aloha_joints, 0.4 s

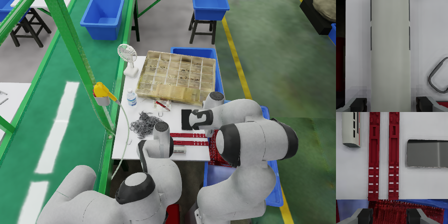R joints -2 4 4 -147 0 151 -43, 451 -289 150, 0 0 -100, 100 1 0, 35. L joints 67 -58 -120 -130 -80 132 -41, 347 -30 23, 0 0 -100, 100 2 0, 52. Camera -146 -46 1158, 56 -1 -83, 2 -100 3
[1.178, -1.015, -2.091, -2.274, -1.398, 2.295, -0.707, 0.66, -0.028, 0.072, 0.065, -2.567, -0.002, 2.640, -0.751, 0.45]

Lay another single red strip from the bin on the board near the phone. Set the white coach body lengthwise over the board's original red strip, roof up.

[1.119, -0.967, -2.001, -2.307, -1.322, 2.260, -0.741, 0.67, -0.028, 0.072, 0.064, -2.567, -0.002, 2.640, -0.751, 0.47]
